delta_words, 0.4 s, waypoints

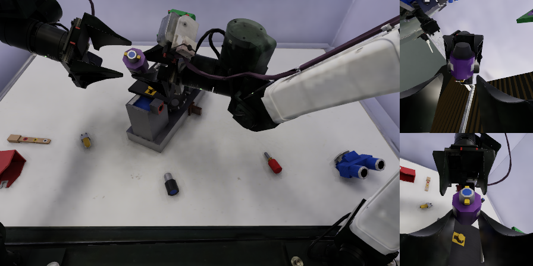R -104 257 382, -98 -12 18, 22 -53 82, 38. L -139 237 372, 94 35 -4, 23 -50 83, 57. Camera 483, 2 76 65, 100 -3 0

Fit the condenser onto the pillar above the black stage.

R close 38 L left 11 up 4 away 5 ccw 1 tipright 1 open 1
